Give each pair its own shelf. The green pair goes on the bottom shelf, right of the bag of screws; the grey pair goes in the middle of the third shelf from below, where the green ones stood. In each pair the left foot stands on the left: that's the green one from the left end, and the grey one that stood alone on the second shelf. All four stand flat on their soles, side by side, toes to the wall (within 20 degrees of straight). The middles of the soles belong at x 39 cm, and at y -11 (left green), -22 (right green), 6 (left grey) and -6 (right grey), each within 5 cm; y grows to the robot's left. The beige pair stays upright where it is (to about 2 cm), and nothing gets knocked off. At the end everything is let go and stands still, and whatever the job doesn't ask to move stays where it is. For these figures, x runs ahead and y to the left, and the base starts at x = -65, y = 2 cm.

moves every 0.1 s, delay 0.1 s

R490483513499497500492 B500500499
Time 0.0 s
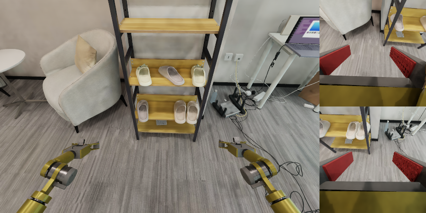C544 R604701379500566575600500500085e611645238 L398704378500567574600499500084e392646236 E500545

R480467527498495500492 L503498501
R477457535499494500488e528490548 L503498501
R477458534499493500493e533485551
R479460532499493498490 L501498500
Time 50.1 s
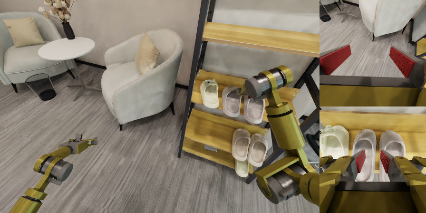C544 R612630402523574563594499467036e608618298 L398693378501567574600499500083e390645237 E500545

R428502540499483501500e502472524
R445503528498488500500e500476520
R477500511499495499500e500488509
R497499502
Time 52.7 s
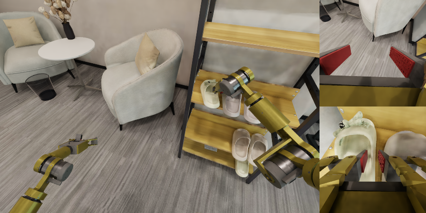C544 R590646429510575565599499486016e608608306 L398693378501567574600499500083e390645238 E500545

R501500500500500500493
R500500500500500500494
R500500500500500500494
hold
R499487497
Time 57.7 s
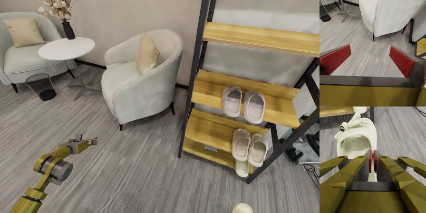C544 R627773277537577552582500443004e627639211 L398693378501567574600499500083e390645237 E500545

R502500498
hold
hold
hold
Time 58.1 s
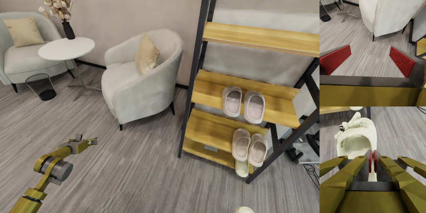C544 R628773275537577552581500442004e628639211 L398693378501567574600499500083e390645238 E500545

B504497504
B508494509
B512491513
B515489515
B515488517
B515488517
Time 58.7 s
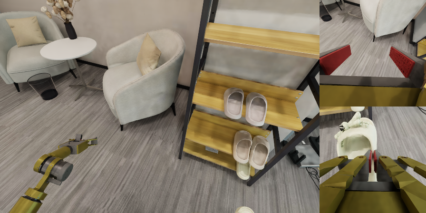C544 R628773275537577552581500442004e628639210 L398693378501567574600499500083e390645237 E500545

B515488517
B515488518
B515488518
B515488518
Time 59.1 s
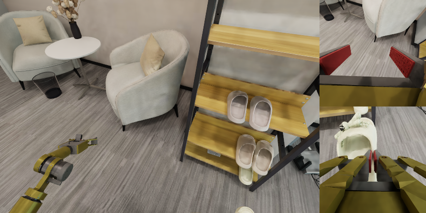C544 R628773275537577552581500442004e628639210 L398693378501567574600499500083e390645237 E500545

B515488518
B515488517
B515488517
B515488517
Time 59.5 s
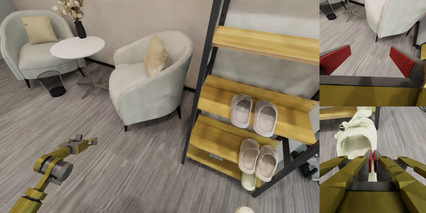C544 R628773275537577552581500442004e628639210 L398693378501567574600499500083e390645237 E500545

B515489518
B515489518
B515488518
B514488518
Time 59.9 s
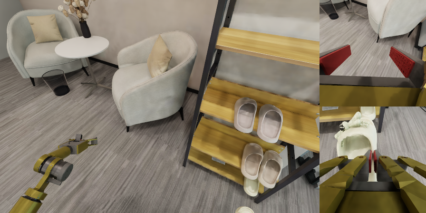C544 R628773275537577552581500442004e628639210 L398693378501567574600499500083e390645237 E500545

B514488518
B514488518
B515488517
B515488517
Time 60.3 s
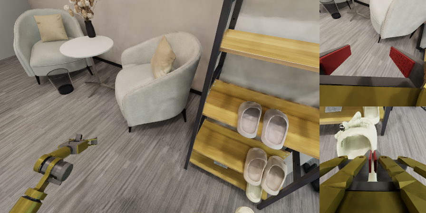C544 R628773275537577552581500442004e628639210 L398693378501567574600499500083e390645238 E500545

B515488517
B515488518
B515488518
B515488518
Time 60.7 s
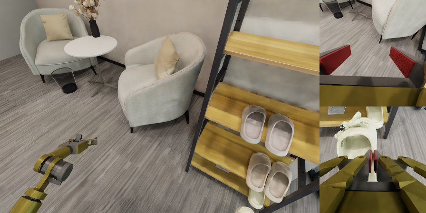C544 R628773275537577552581500442004e628639210 L398693378501567574600499500083e390645237 E500545

B515488518
B514488518
B514488517
B514488517
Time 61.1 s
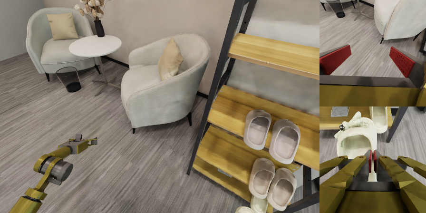C544 R628773275537577552581500442004e628639210 L398693378501567574600499500083e390645238 E500545

B515488517
B515488518
B515488518
B515488518
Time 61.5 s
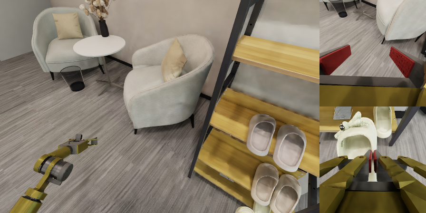C544 R628773275537577552581500442004e628639210 L398693378501567574600499500083e390645237 E500545

B515488518
B514488518
B514488518
B510491513
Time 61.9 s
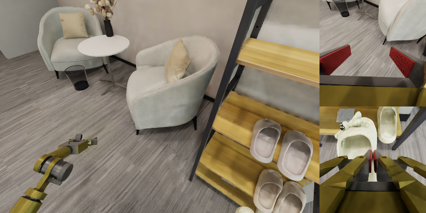C544 R628773275537577552581500442004e627639210 L398693378501567574600499500083e390645237 E500545

B506494508
hold
hold
hold
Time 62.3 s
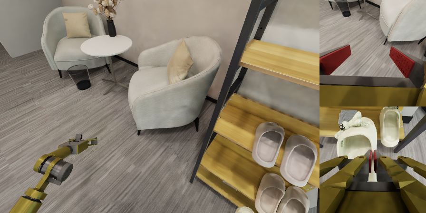C544 R628773275537577552581500442004e628639210 L398693378501567574600499500083e390645237 E500545

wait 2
R504502505
R507503509500501499496
R508503511
R507504512501501499496
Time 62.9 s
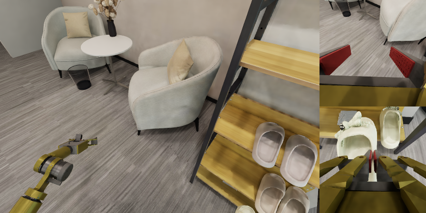C544 R630774277537577552581500442004e628639212 L398693378501567574600499500083e390645237 E500545

R508504512
R507504512500501500496
R508503511500502500496
R505502508
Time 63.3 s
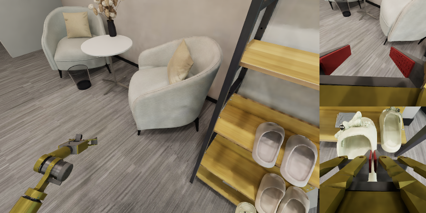C544 R633776282539576551580499440004e627641216 L398693378501567574600499500083e390645237 E500545

R506502508
R507503510501501499496
R508504512
R508504511
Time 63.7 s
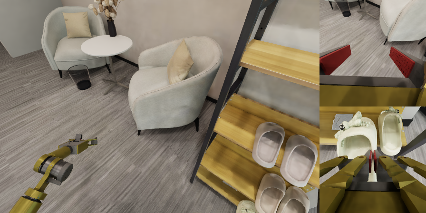C544 R636778285540576551579499439004e626642220 L398693378501567574600499500083e390645237 E500545

R508503512501501499496
R508503512
R508504511500501500496
R505502508
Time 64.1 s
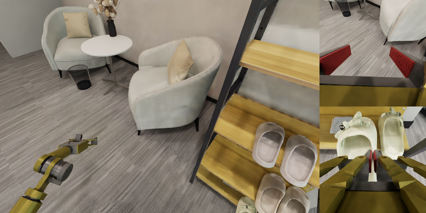C544 R640779290542575551578499438004e625643225 L398693378501567574600499500083e390645237 E500545

R506502508
R507504509
R509503510
R509503511
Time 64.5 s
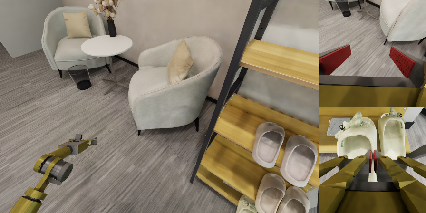C544 R643781294542575551578499437004e625643229 L398693378501567574600499500083e390645237 E500545

R509503511
R509503512
R506502507
R506502507
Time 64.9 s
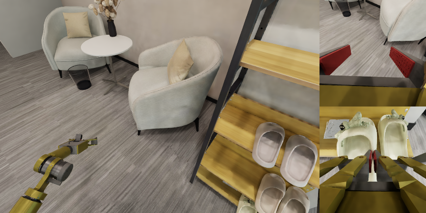C544 R647782298542575551578499437004e625643235 L398693378501567574600499500083e390645237 E500545

R507503509
R508503511
R509503511
R509503512
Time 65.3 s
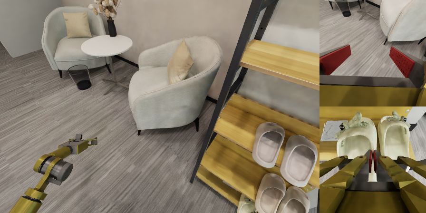C544 R650784301542575551578499437004e624644240 L398693378501567574600499500083e390645237 E500545

R508503512
R504502508
R505503508e482500527
R508504509
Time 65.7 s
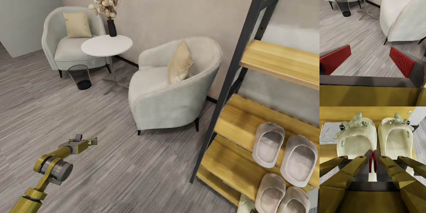C544 R653785305542575551577500437004e621644248 L398693378501567574600499500083e390646237 E500545

R507503513
R509506510
R510506509
R506504507
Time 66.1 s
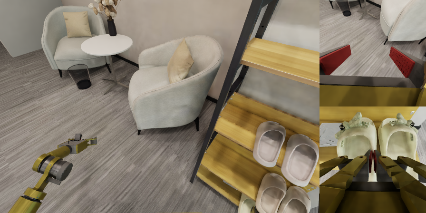C544 R656785308542575551578499437004e619643254 L398692378500567574600499501083e390645238 E500545

R504504506 L500498500
R506504506 L500497500
R505504505 L500497500
R504502504
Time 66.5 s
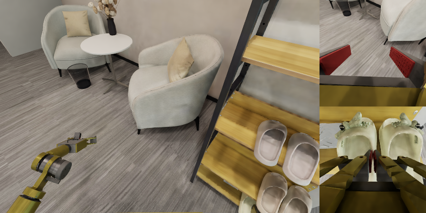C544 R658784311541575551578500437004e619642256 L398690378500567574600499501083e390645238 E500545

R501501503500500499523
R500501500500500499523
R499501501500500500519
R500501500500500500505
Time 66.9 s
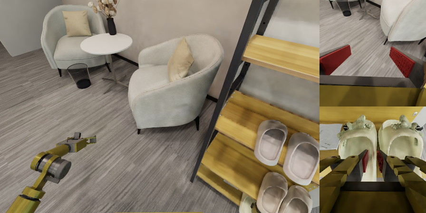C544 R659784312542575551578499437023e618642258 L398689378500567574600499501083e390645238 E500545

hold
hold
hold
R497499496
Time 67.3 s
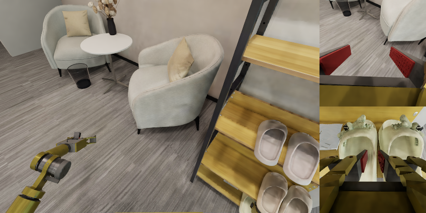C544 R659784312542575551578499437025e618642258 L398688378500567574600499501083e390645238 E500545

R493497492
R491495490
R491495489
R494496492
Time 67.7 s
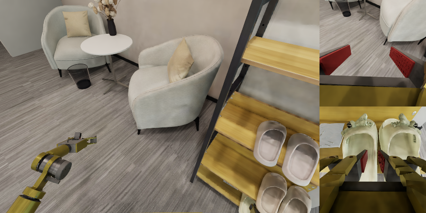C544 R656785309542575551578499437025e617643257 L399690378501567574600499500083e390645238 E500545

R494498492 L500502500
R492498490e500497491 L500502501
R491497489e504499485 L500502500
R491498488 L500502500
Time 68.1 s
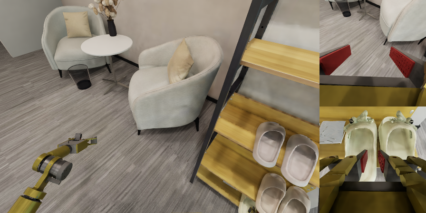C544 R653786306542575551578499438025e616644253 L399691378501567574600499500083e390645238 E500545

R494498487e512501473 L500502500
R490498488
R491499486
R493500489
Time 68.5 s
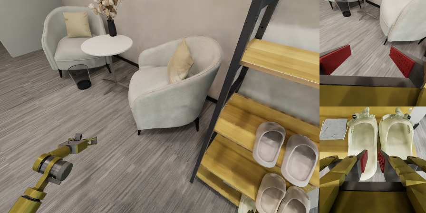C544 R649785301542575551578499438025e621644241 L398692378501567574600499500083e390645238 E500545

R483488478
R472476466
R471476465501501502529
R475479464500501501529
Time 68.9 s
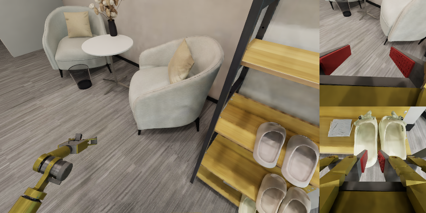C544 R642778292542574552578499438028e625642224 L399692378501567574600499500083e390645238 E500545

R473480466499501501540
R473481466499500502534
R483491479499500502524
R492501492499500501511
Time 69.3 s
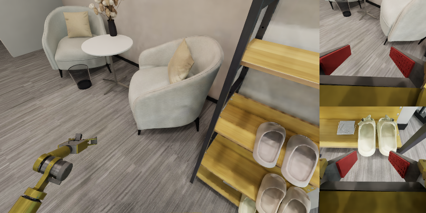C544 R633768281542574552578499437075e626639208 L399692378501567574600499500083e390645238 E500545

R495503496
R495502496
R495502496
R495502496
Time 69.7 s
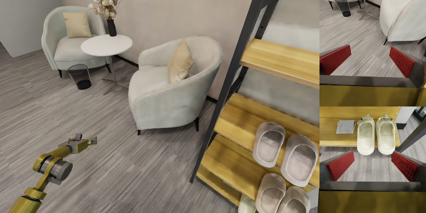C544 R633768280543574552578499437081e626638207 L399692378501567574600499500083e390645238 E500545

R497501498
R498501499
hold
hold
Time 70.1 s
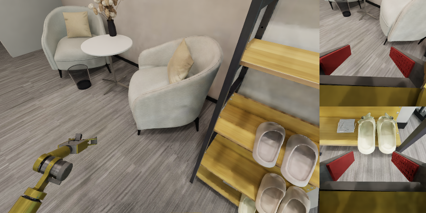C544 R632769279542575552578499438081e626638207 L399692378501567574600499500083e390645238 E500545

hold
hold
hold
hold
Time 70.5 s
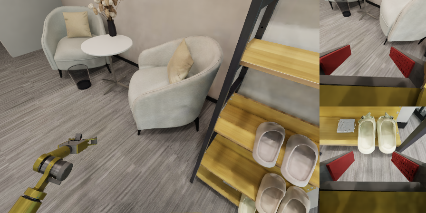C544 R632769279542575552578499438081e625638207 L399692378501567574600499500083e390645238 E500545

hold
hold
hold
hold
